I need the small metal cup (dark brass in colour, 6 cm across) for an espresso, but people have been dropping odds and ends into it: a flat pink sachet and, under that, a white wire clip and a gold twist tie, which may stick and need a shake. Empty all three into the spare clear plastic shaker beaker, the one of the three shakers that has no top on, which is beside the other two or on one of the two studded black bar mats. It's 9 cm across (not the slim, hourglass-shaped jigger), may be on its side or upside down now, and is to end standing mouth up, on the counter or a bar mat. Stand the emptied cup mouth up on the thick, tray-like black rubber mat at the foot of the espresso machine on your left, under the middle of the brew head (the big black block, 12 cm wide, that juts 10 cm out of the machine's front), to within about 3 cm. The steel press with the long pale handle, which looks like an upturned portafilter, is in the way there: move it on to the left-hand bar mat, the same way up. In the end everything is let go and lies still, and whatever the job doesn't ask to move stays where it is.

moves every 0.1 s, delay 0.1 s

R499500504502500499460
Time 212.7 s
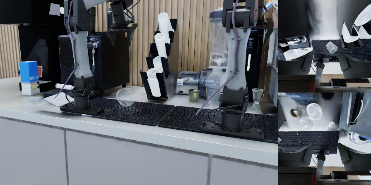C512 R616500502519587545592500460087 L478502564518587546591503459087

R497500508504500498460
R487504510507498497465
R476505511509497496488
R467504509512495495493
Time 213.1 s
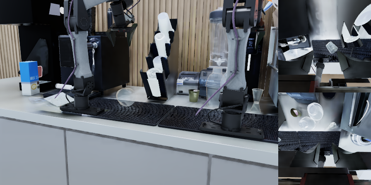C512 R614504504517588545593501462040 L478502564518587546591503459087

R466502509514496495500
R466503510514496495500
R467505512514497496500
R468506513514497496500
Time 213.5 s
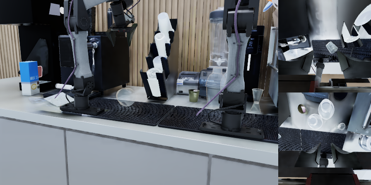C512 R600509505514584553596501472036 L478502564518587546591503459087

R469506512514497496500
R469505513515497496500
R469504513516497497500
R469504514516497498500
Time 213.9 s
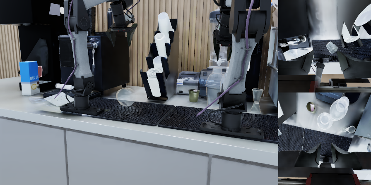C512 R587516507511580560598500482036 L478502564518587546591503459087

R469503514517498498500
R468503515517498499500
R467503515517498499500
R468502515518498500500
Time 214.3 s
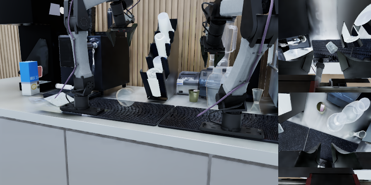C512 R574523508506574567600499492036 L478502564518587546591503459087

R467501515518497501500
R467500515519498502500
R465498516519497502500
R464498515519497503500
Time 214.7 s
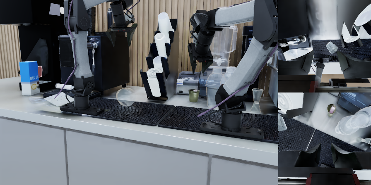C512 R562530509500568573600497503036 L478502564518587546591503459087

R464498515519497503500
R464498515519498504500
R463498515519498504500
R461499515518498505500
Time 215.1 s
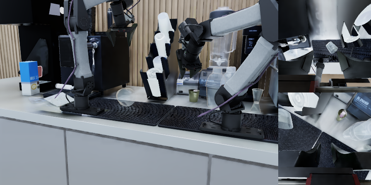C512 R548536510491558581599495514036 L478502564518587546591503459087

R460500514517498505500
R460500513517497506500
R460499513517497506500
R459498512517497506500
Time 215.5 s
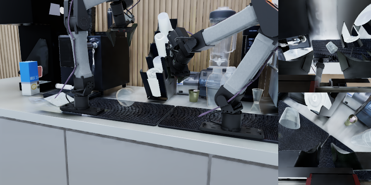C512 R535542511484550585597493522036 L478502564518587546591503459087

R458497511517497506500
R458497510517496506500
R459497509517496505500
R460497509517496505500
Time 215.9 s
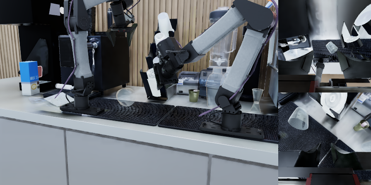C512 R522549511477542588595491530036 L478502564518587546591503459087

R459498508517495505500
R461500508515496505500
R464501508514496504500
R475493508511498505500
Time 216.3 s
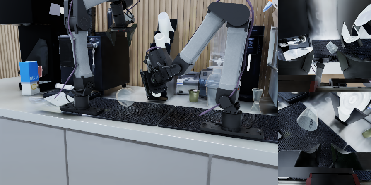C512 R512555512471535589592486536036 L478502564518587546591503459087

R478491510510498505500
R478490511509499505500
R478494510508499504500
R479494510506499503500
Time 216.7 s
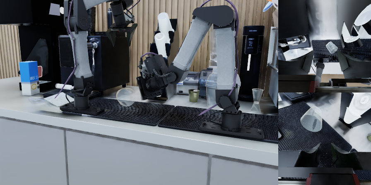C512 R507560513468532589591483539036 L478502564518587546591503459087

R482490511506499504500
R483489512506499504500
R485491511505499504500
R487490509504500504500
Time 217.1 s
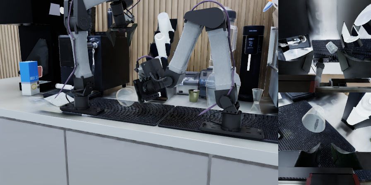C512 R504562514467531589590481540036 L478502564518587546591503459087

R488488509504500504500
R488488511503500504500
R489490513503500504500
R490492513503500504500
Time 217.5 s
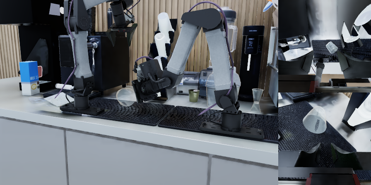C512 R502562515467530589590481540036 L478502564518587546591503459087

R493492511503500503500
R493490510503500504500
R492488509503500504500
R492488508503500504500
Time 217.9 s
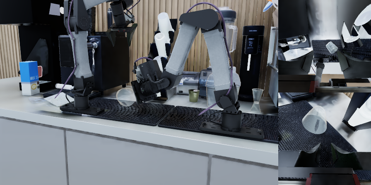C512 R502563516467530590590480540036 L478502564518587546591503459087

R493489508503500504500
R493489508503500504500
R495491507502500504500
R496494504
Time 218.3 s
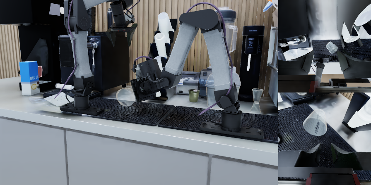C512 R500561517467528590590482539036 L478502564518587546591503459087

R498497502
hold
hold
hold
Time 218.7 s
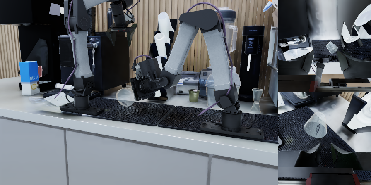C512 R500560518466526590590483539036 L478502564518587546591503459087

hold
R499496501500499499500
R498491503
R495493513
R493496522
R495501518
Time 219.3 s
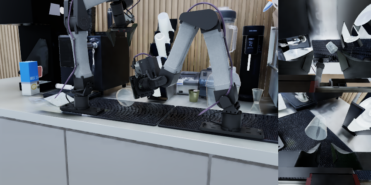C512 R498557521465524591591485539036 L478502564518587546591503459087

R496511515498499496500
R497517511497498495500
R496515512497498496500
R497511512498499497500
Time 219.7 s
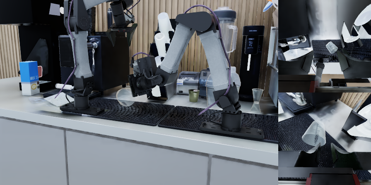C512 R496558528466524591591484538036 L478502564518587546591503459087

R496508509498499497500
R496508507498499497500
R498509506498499497500
R500510505498500497500
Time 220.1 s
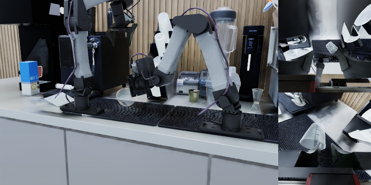C512 R495558532466524591591485538036 L478502564518587546591503459087

R500511505498500497500
R499509506498500497500
R499507505498500498500
R500506502498500498482
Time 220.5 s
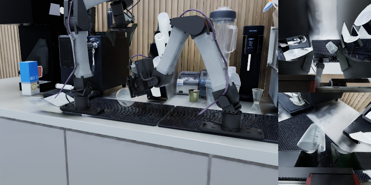C512 R494560535466524591591484538036 L478502564518587546591503459087

R502507499498500497482
R502507498498500497489
R502507498498500497500
R502507498498500497500
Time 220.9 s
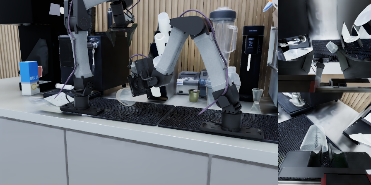C512 R494559535466524591591485538019 L478502564518587546591503459087

R502507498498500497500
R501506498498500497481
R501504498499500498481
R500502499499500499492
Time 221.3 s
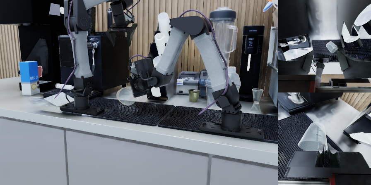C512 R494561535466526591591483538008 L478502564518587546591503459087

R500502499499500500493
R500501499500500500492
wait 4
R504504496496499496492
R507507493493499492493
R515498486488497489493
R523489479483495487493
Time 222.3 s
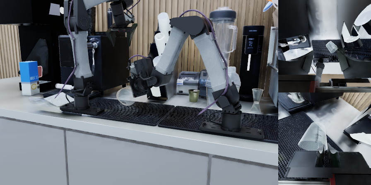C512 R494561535467528590590482539008 L478502564518587546591503459087

R535486474479494486493
R543488473478495486493
R534492479483497491493
R533493477483497492493
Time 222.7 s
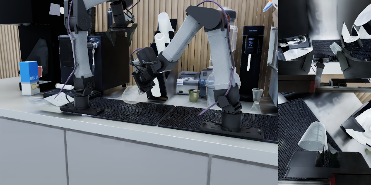C512 R503557529468548582585477547008 L478502564518587546591503459087

R534492475482496493493
R530493479485497494493
R535493478484497493493
R536492476483495492493
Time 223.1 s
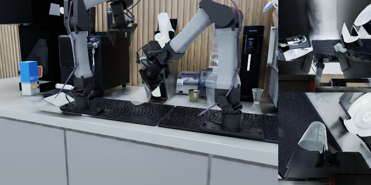C512 R512555524469562572582479553008 L478502564518587546591503459087

R530493479486496493493
R535492476485495492493
R537491474483494491493
R532491477486495492493
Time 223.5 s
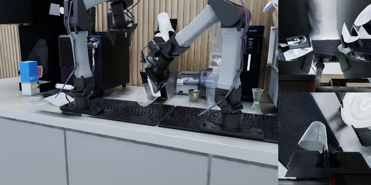C512 R520554521472572563580482557008 L478502564518587546591503459087

R535490476485495492493
R537488474483494492493
R545486473481494491493
R548484471480493490493
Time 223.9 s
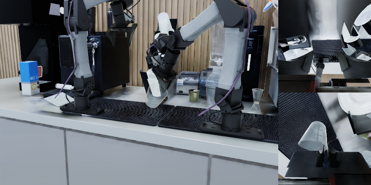C512 R530552517477583550577484562008 L478502564518587546591503459087

R547482471480492491493
R545480470479492491493
R545480471479492492493
R546483471478492491493
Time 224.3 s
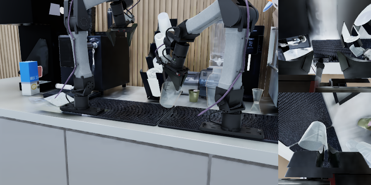C512 R544548513485593533574489567008 L478502564518587546591503459087

R546489472475492490493
R546494473473493489493
R541497478474494489493
R537499481475495489493
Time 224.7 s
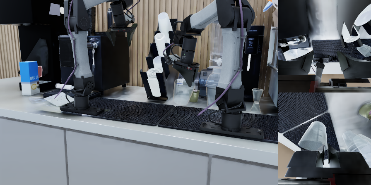C512 R557545511493599514570495571008 L478502564518587546591503459087

R528503487478495490493
R521506492481496491493
R515503491486497493493
R512503490490498494493
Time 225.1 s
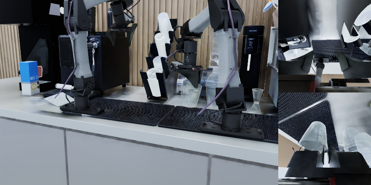C512 R563548512500600496568503573008 L478502564518587546591503459087

R510502489492499496493
R509503490493499496493
R508504491494500496493
R508502492495500497493
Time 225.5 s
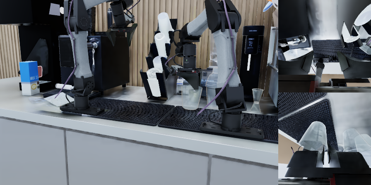C512 R564551512502600492567505574008 L478502564518587546591503459087

R508502491495500497493
R508504489495500497493
R508506488495500497493
R508506487495500497493
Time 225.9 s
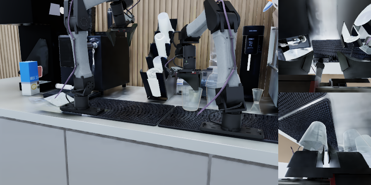C512 R564552512502600490567506574008 L478502564518587546591503459087

R508505487495500497493
R508503488495500497493
R508502489495500497493
R508502489495500497493
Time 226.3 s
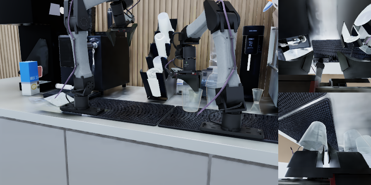C512 R564553512502599490567506574008 L478502564518587546591503459087

R507501489495500497493
R506500491496501498493
R504499492497500498493
R504499493497500499493
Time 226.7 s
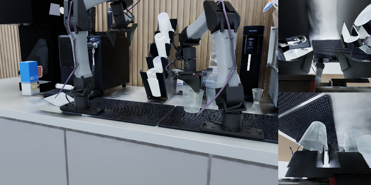C512 R565554511504599488567506574008 L478502564518587546591503459087

R503499493497500499493
R503498493497500499493
R502498494
hold
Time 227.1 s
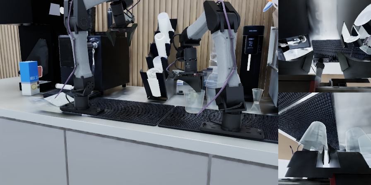C512 R566554509505599485567508574008 L478502564518587546591503459087

R498499502
R498499503
R498499503
R498499503
R498499503
R498499503
R498500503
R498500503
R498500503
R498499503
R498499503
R499500503
R499499503
R499502503
R499504503
R499504503501500500529
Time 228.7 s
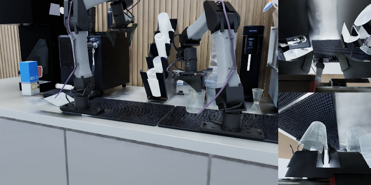C512 R566554509505599485567508574008 L478502564518587546591503459087

R499504501501500500529
R500504500500500500522
R500504500
R500503500
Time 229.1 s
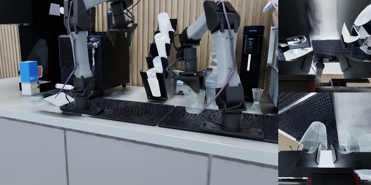C512 R566554509505599486567507574036 L478502564518587546591503459087

R500503500
R500503499
R502495493496500499500 L501500502501499497460
R504486486493500498500 L501499503503499493460
R501474494496501498500 L492503500503496490474
R498462504499502499500 L481504497504493487500
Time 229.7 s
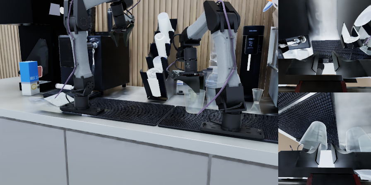C512 R566553509505599485567508574036 L478503564518587546592502460047

R497465507501502500500 L482501496504494488500
R499473507504506501500 L480501495506493486500
R503482504506511501500 L478506495505492485500
R502485509511516502540 L471513493505490484500
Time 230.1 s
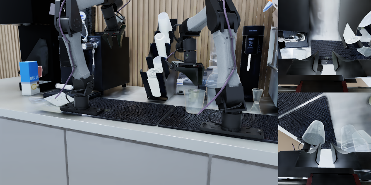C512 R565545514504600491568504574036 L469506562523584550595493469046

R501484515517519503540 L470511492506490483500
R496485521523520503535 L474510493507492484500
R494488523525520503512 L477509495508493485500
R494493524524521503507 L481510497507495486500
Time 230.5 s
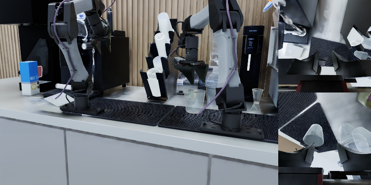C512 R565542517501600505579496561086 L454512558525578557597478488046

R493496527525521503500 L482510498507496487500
R492497529526522503500 L484509499508496488500
R491495531527522503500 L485509500508497488500
R489494533529521503500 L486508502508497489500
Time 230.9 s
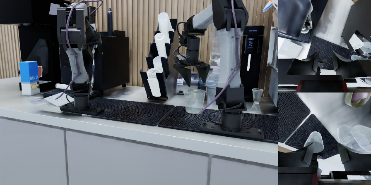C512 R565544520502598519588489546086 L446517556525574563595469499046

R488494534530521504500 L485508504508498489500
R489494533530521504500 L484510507508498489500
R490492535531522505500 L481511508508497488500
R491491537532522505500 L477512510508496487500
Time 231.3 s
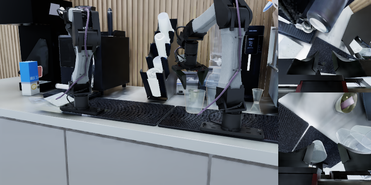C512 R562548525506593537595482528086 L438521556524569568591459509046

R492490537532522506500 L474513511508496487500
R494485532527517505500 L484509510507499490500
R495484533528517506500 L483511511506500489500
R495484534529517506500 L479512512506498488500
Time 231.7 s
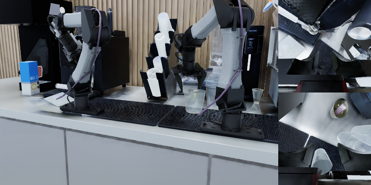C512 R561552530513584552598480509086 L428526558525565572584449517046

R495484528525514505500 L483509510505498491500
R496484529526515506500 L481511511505498489500
R498483532529517506500 L478514512504497487500
R499488532531520506500 L471516513504495484500
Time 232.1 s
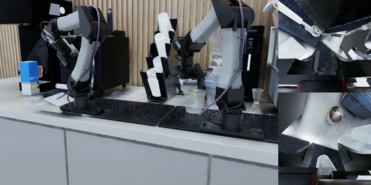C512 R561554534518576563598481494086 L420531561527562574577440522046

R500488534532521507500 L470519514504494483500
R500488535533522507500 L471518515505495483500
R502492535532523506500 L470515516506494483500
R503497531530522505500 L470514517505494482500
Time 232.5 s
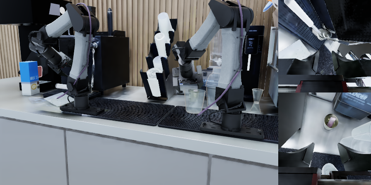C512 R562556539528561574596487475086 L409540565530559575563429530046

R503498527529521504500 L468511519506493482500
R504498522527520503500 L466509523506492483500
R504498519525519503500 L466509523506491482500
R503501515521515502500 L469511523505491481500
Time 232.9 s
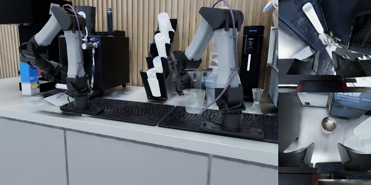C512 R563562544541548578590491458086 L399549569534554577548419535046

R503504511517511501500 L472512522505491480500
R501500508513508501500 L481505517505494484500
R502496510511506502500 L487505515504494485500
R503492513510505503500 L490505514504494486500
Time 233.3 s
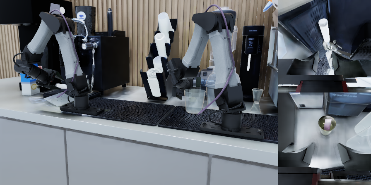C512 R564567545548541578587492450086 L392556574536549580533413538046

R504493512509505503500 L492506513504495486500
R502494510507504502500 L498506512503496487500
R502492509507504502500 L503504510503497488500
R502491509507504502500 L506502509502498489500
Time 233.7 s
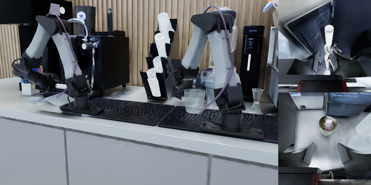C512 R564568546548540578586494450086 L389560577535546582524411539046

R502490509507504502500 L509503507502499489500
R502490510507504502500 L515504506501500489500
R502491509507504502500 L517503505501501490500
R501492508506503502500 L518501505501502490500
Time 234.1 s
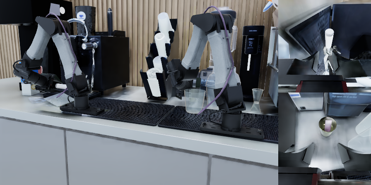C512 R565567547549538578586495449086 L389561579535545583521411540046

R500494505504502501500 L516500505501502491500
R500496503 L514499503501501492500
L512499501501501492500
L510499500501501492500
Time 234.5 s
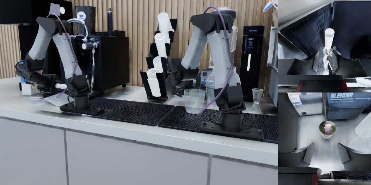C512 R565565548551535579584498446086 L391561580536544582520410540046

L509498500502501493500
L509498500502501493500
L509498500502501493500
L509499500501501494500
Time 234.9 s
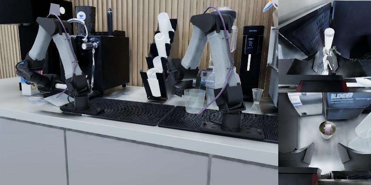C512 R565565548551535579584499446086 L391561581537543582518410539046

L507500500500501495500
L505501500500501496500
L503501499
hold
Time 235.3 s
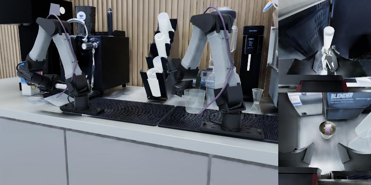C512 R565565548551535579584499446086 L393561581539541583515409538046

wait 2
R502496501500498500500 L498500503
R503491502500497500500 L497500507500499501500
R509494510500497501500 L498501514
R512496518501497501500 L499501520
